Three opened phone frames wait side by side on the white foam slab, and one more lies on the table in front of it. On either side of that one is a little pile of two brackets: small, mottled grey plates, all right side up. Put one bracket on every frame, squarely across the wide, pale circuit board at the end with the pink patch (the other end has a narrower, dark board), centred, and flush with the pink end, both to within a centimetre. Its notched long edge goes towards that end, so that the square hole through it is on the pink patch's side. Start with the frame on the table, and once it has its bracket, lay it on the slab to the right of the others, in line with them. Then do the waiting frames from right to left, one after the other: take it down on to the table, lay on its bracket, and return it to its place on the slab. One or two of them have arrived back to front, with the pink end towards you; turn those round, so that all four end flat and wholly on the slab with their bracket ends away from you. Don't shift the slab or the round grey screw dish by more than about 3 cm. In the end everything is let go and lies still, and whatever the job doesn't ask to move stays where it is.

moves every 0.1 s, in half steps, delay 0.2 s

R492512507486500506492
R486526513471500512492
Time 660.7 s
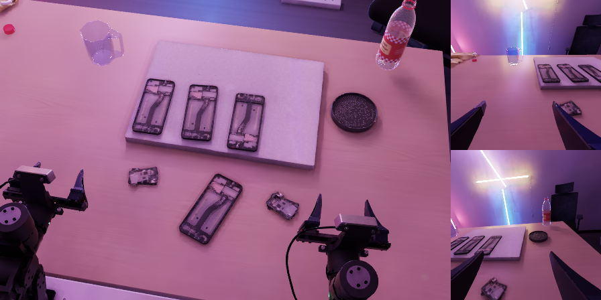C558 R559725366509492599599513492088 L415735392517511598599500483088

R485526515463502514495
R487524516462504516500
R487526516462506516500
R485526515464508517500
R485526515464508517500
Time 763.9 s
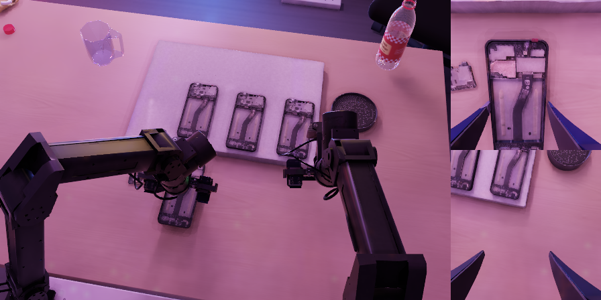C558 R552739384500591542600500500086 L478764389506596527598499482074

L501528498
L502516501
L499512502
L497510501501500503515
L497508501501500503515
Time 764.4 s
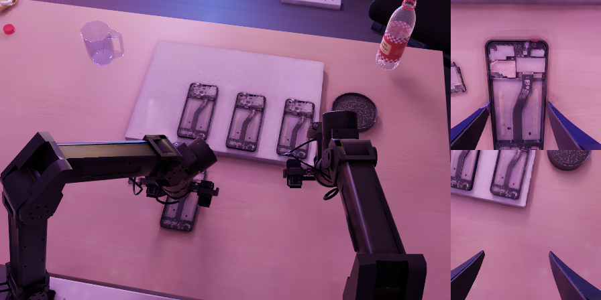C558 R552739384500591542600500500086 L478769389506596527598499482074

L497508501501500503511
L498508499
L497494496
L497480492
L497458489
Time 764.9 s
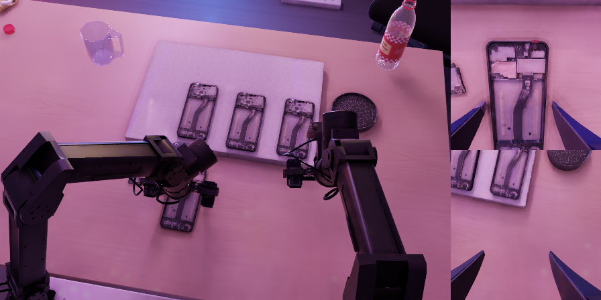C558 R552739384500591542600500500086 L478769389506596527598499482087

L498442487
L496462491
L494486494
L495498497
hold
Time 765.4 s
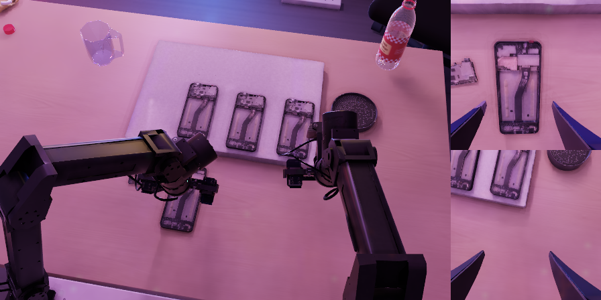C558 R552739384500591542600500500086 L478761387506596528598499482087

hold
L477500513493496501493
L456502527486494501493
L440502536480492503495
L438502535478494502500
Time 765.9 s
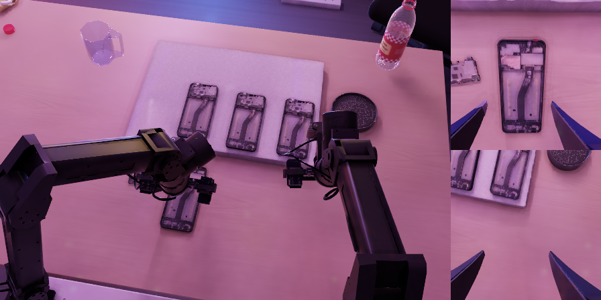C558 R552739384500591542600500500087 L475762388504597525599500484083

L443506531477496501500
L461508518482500500500
L470506514484500501500
L473504513486500501500
L470504514486498501500
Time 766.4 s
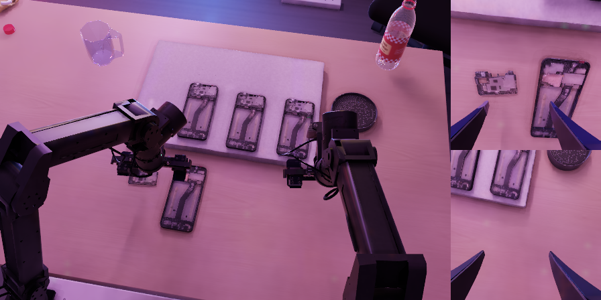C558 R552739384500591542600500500087 L462762397501599511600500490080

L477504510488498501500
L483504507491500500500
L486504504491500500500
L488502505492500498500
L488502505492500498500
